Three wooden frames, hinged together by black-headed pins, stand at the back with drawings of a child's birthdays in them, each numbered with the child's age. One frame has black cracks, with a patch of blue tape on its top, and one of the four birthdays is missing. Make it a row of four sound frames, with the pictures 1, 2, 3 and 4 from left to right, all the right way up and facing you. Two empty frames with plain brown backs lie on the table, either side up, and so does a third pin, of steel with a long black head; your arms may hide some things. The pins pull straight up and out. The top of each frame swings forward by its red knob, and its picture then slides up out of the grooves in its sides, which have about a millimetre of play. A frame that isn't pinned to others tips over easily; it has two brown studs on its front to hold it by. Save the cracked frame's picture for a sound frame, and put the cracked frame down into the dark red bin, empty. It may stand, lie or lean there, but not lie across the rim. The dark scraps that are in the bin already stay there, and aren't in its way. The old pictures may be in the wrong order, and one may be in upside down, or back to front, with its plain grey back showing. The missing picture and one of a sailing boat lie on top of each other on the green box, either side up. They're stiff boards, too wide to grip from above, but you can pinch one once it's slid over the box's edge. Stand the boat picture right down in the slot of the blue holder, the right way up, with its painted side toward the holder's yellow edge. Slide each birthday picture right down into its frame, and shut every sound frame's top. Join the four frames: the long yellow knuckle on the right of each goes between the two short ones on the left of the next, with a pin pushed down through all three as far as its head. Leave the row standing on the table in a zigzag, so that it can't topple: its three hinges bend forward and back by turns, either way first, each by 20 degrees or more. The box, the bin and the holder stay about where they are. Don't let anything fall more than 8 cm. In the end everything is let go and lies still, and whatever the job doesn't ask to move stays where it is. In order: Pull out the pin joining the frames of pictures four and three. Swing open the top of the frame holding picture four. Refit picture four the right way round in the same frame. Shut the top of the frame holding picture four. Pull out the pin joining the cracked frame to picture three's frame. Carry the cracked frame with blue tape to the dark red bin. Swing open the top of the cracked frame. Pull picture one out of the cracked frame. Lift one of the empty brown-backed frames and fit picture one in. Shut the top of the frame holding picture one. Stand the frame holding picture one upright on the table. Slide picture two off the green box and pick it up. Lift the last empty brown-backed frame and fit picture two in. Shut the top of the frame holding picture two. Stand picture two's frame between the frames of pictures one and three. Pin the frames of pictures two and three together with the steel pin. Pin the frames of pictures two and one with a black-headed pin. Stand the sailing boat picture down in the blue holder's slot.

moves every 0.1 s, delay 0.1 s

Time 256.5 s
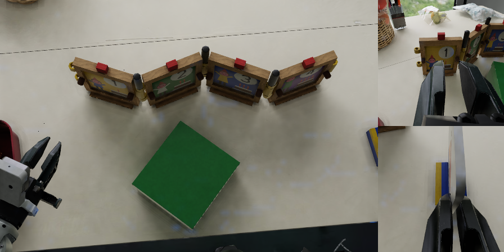C573 R599716301484565574598500520004e586682228 L453685299541521589591498459016e438687214

R502507499
R501508500
R500506500
R500506500
R500507500
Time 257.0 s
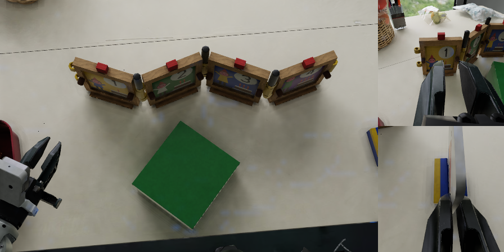C573 R599718301484566574598501520004e586683229 L453685299541521589591498459016e438687214

R500507500
R500505500
R499502500
hold
R499502499
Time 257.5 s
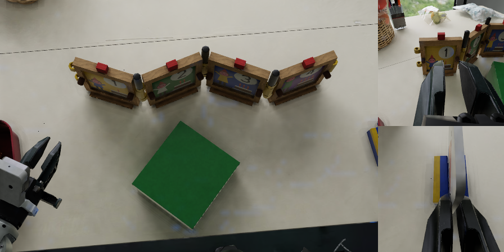C573 R599720301484565574598501520004e585684229 L453685299541521589591498459016e438687214

R499502499
hold
hold
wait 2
R500501499499500499519
R500501499499500499519
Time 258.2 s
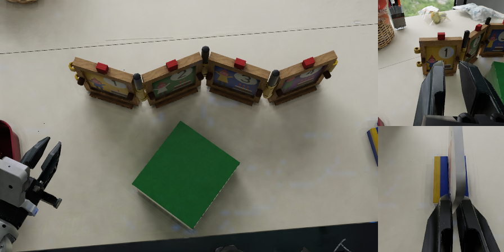C573 R599720301484565574598500521008e585684229 L453685299541521589591498459016e438687214

R500500500500500500514
R500498501
R501498501
R501498501
R501498501
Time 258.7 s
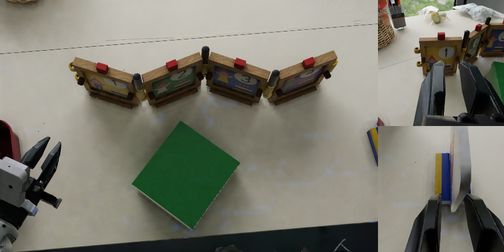C573 R599721301484566573598501521022e585684228 L453685299541521589591498459016e438687214

R501498501
hold
R502499492
R503499484
R503499479
R501497481
R500497489
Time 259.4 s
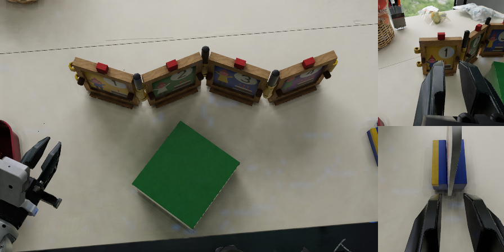C573 R601721294485567573598500520022e585683223 L453685299541521589591498459016e438687214

R499497496
R480485487506496503500
R462472473511492505500
R467473479511492504500
R483479496509495501500
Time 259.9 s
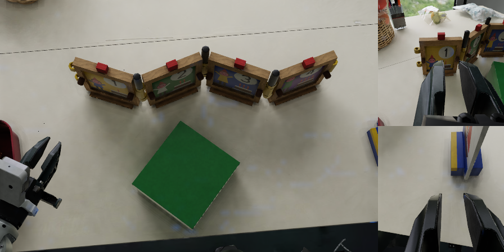C573 R595717286479562576597502525022e583683214 L453685299541521589591498459016e438687214

R496491503504498500500
R498498500
hold
hold
hold
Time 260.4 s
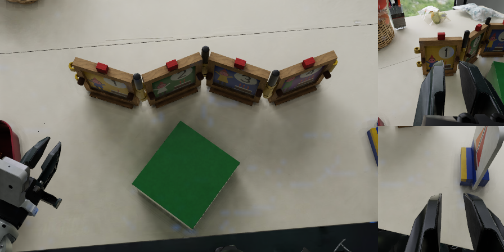C573 R592713286477557579596501528022e582683211 L453685299541521589591498459016e438687214

hold
hold
hold
hold
hold
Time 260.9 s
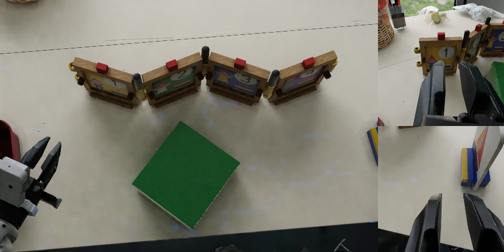C573 R592713286476557579596501528022e582683211 L453685299541521589591498459016e438687214

hold
hold
hold
hold
hold
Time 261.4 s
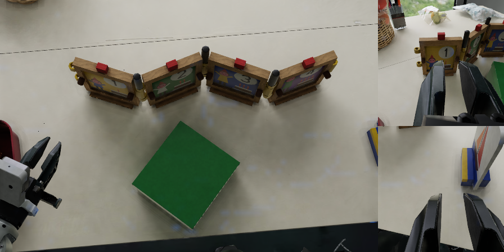C573 R592713286476557579596501528022e582683211 L453685299541521589591498459016e438687214

hold
hold
hold
hold
hold
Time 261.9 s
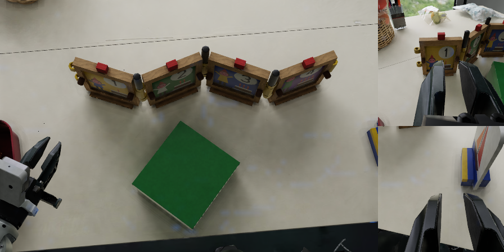C573 R592713286476557579596501528022e582683211 L453685299541521589591498459016e438687214

done
